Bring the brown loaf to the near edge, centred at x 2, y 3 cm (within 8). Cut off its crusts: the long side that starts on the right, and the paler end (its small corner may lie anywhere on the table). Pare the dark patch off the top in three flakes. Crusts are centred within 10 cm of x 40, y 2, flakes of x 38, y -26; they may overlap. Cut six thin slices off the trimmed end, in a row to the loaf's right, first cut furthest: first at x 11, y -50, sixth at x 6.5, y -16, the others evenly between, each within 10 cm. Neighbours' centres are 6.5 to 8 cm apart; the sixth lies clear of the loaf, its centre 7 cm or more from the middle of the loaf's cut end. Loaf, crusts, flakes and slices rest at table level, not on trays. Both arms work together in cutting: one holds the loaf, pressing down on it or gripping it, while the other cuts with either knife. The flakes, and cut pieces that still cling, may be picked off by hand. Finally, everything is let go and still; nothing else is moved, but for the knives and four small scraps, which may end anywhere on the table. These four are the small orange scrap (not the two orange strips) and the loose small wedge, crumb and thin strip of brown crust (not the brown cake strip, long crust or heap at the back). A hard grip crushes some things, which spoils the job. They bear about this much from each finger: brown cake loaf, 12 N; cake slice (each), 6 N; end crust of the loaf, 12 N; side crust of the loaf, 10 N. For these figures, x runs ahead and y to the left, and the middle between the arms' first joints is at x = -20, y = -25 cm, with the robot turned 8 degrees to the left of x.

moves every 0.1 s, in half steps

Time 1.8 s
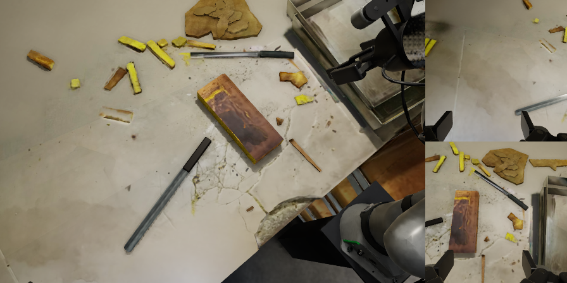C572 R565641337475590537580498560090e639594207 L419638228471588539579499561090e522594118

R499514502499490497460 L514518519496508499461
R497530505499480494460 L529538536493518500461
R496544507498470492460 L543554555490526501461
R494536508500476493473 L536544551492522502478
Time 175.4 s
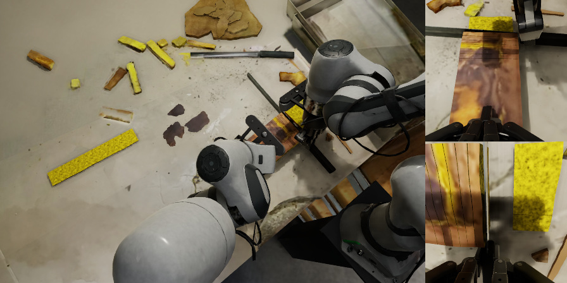C572 R572730319509595470579512561017e631579293 L533723312538587531563500423001e477588220

R486510467518494481490 L464470478
R477508463513498487490 L462470477
R482508469510498492490 L471470485
R480508469509498494490e472492498 L471470490
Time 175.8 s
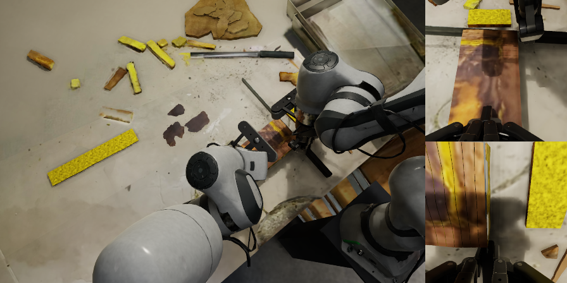C572 R569730316515596475578504562017e624576292 L528723308539587529563498422001e473586218

R480508469508498496490e474494499 L474470492
R478508468506498494490 L474470495
R480508472506498494490 L479470498
R478506471505498496490 L480470501
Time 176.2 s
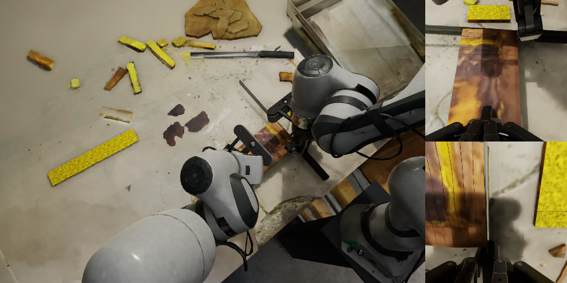C572 R566730314516596476578503562017e623576292 L526723305539587529563498422001e470586216

R480506472507498497490 L482470502
R480506472 L482470502
R480506469 L480470501
R478508468 L479470503
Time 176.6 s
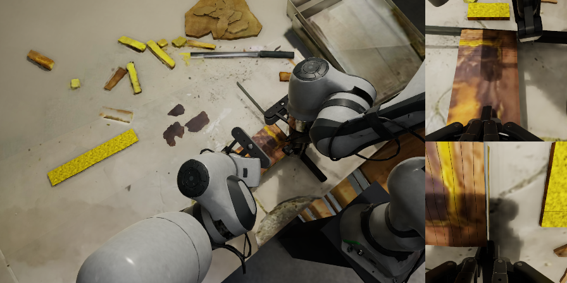C572 R565730312517596476578502563017e622576292 L525723304539587529563498422001e469585215

R478508471e486500507 L481470504
R482508473e487500506 L484470506
R485508476 L487470508
R488508478 L491470511
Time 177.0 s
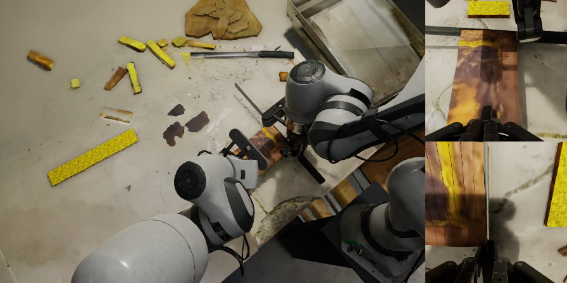C572 R563730311517596477578501563017e621576293 L523723303539587529563498422001e468585215

R490508479 L491470513
R492508480 L491470513
R492508483 L491472511
R494506487 L493480507
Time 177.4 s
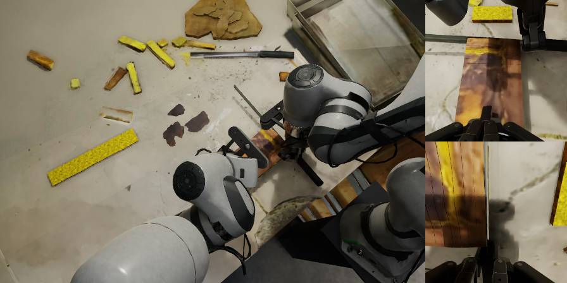C572 R562730309517596478578500562017e621576293 L522720305539587532563500423001e469584213

R500504493 L496490502
hold
R505500503 L502504497
R505500503 L504504498
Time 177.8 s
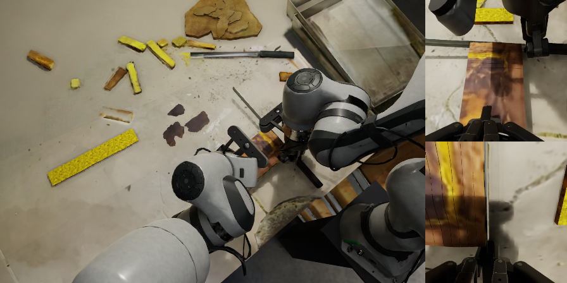C572 R562731308517596478578500563017e620576293 L522719304538587532563500423001e469583212

R504500505 L503504499
R504500505
R504500505
R504500505
R518496505500502500490 L505508496
R532494507502504501490 L510514492500504500500
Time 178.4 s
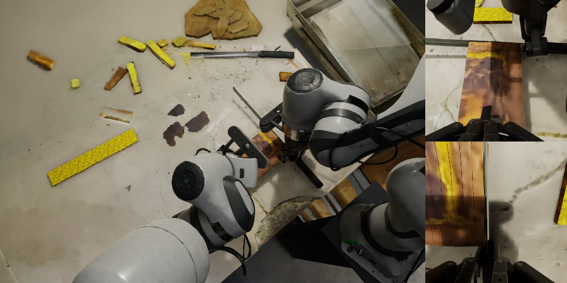C572 R562731308517596479578500563017e621576292 L522719304539587531563500422001e469583212

R528476509504504505490 L510514492
R519460511507502507490 L509512497
R507448512509502508490 L509514501
R499440509508502510490 L509518504
